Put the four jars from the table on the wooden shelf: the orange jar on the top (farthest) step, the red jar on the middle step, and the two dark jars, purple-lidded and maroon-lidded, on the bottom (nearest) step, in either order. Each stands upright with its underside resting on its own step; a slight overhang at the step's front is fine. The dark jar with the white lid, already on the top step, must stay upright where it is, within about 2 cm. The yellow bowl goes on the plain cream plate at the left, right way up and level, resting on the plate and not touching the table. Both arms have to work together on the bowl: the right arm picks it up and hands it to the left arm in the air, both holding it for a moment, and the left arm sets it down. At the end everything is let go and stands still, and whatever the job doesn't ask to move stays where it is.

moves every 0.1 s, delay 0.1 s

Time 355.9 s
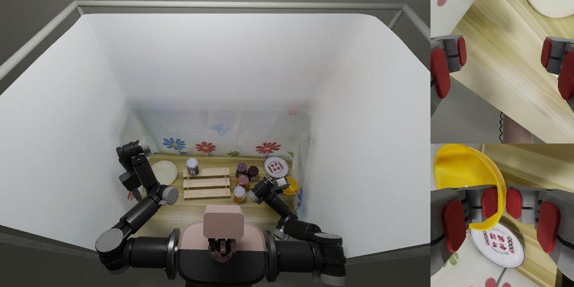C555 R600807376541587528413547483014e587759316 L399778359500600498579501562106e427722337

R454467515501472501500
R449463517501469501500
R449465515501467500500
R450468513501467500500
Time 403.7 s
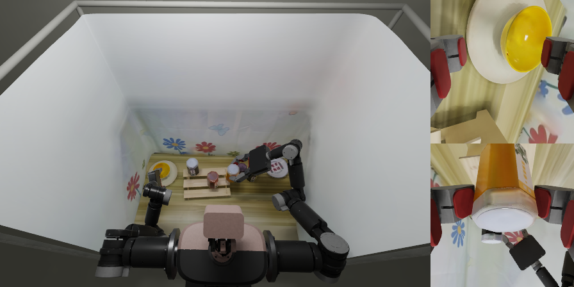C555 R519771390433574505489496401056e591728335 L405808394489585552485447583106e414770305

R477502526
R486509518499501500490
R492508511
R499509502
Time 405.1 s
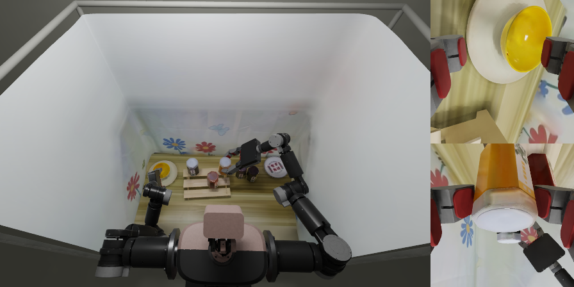C555 R510775402432573506487496401056e589713337 L405808394489585552485447583106e414770305

R500509501
R500506501
R500504500
R500502500
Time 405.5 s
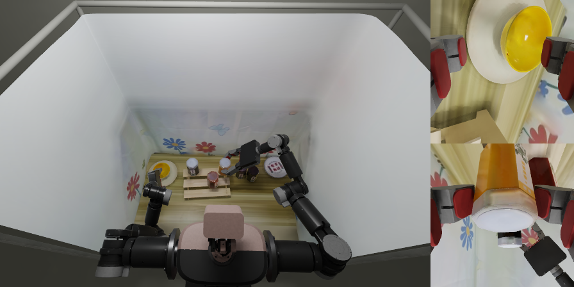C555 R510778402432573506487496401056e589714337 L405808394489585552485447583106e414770305

hold
hold
hold
R500500500500500499540
R500500500500500499540
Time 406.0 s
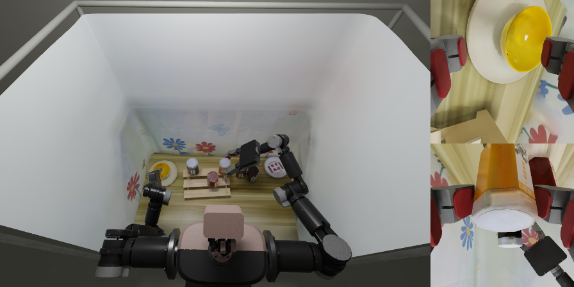C555 R509778402432573506487496401056e589714337 L405808394489585552485447583106e414770305

R500500500500500500540
R500500500500500500520e502505500
R505495500500500500518
R509492500500500500506
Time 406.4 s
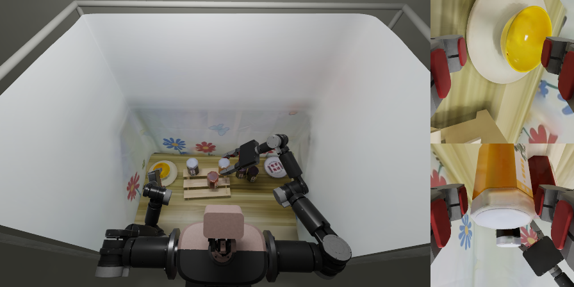C555 R509777402432573506488496401102e590713338 L405808394489585552485447583106e414770305

R517486498500501499500
R525482495
R534492495500505494500
R541504494499508490500
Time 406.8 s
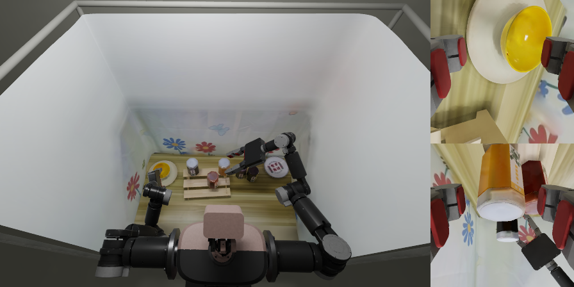C555 R518772400434575507485496401105e593717337 L405808394489585552485447583106e414770305

R544520501500508488500
R548536508499510486500
R540535515499508489500
R535531519499506491500
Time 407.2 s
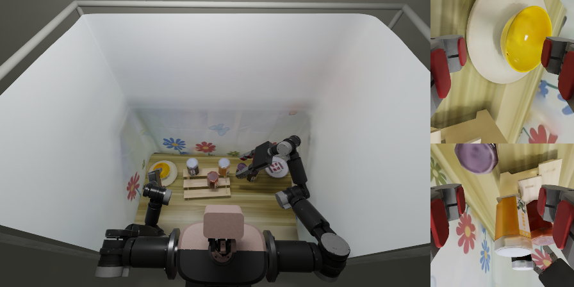C555 R537782401450585513471498404105e595724336 L405808394489585552485447583106e414770305

R526522515499503495500
R516513511
R508506506
R502501501
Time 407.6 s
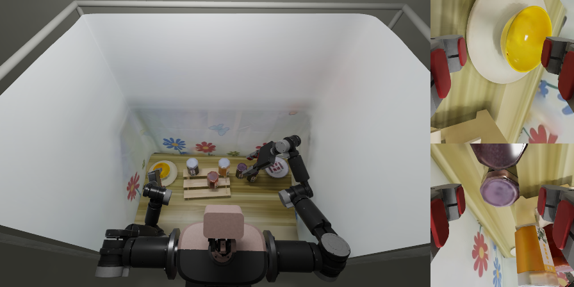C555 R548791407456589514467499406105e598723337 L405808394489585552485447583106e414770305

hold
hold
R498506501
R495512501
R491521502499501500500
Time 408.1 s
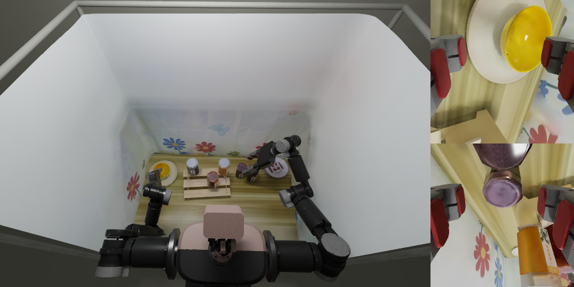C555 R548792408456588515467499406106e598723337 L405808394489585552485447583106e414770305

R488529504
R486530503
R487529502
R491520501500499500482
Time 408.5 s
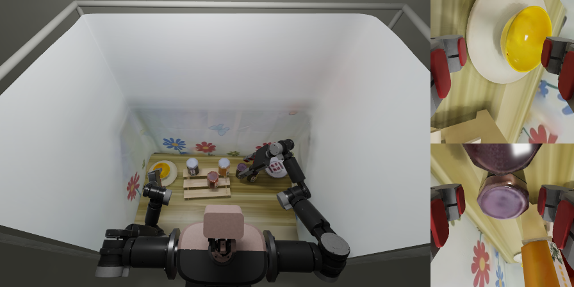C555 R543804410456588515465498406106e596725336 L405808394489585552485447583106e414770305

R495510500500499500482
R497505500500500499460
R499502499499500499460
R499500499500500500460
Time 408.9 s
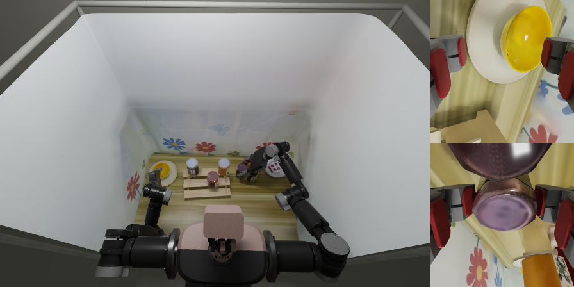C555 R541809410457589514466498406065e594725336 L405808394489585552485447583106e414770305

R501499500500500500460e501504499
R499500500500500500460
R500500500500500500460
R500494500
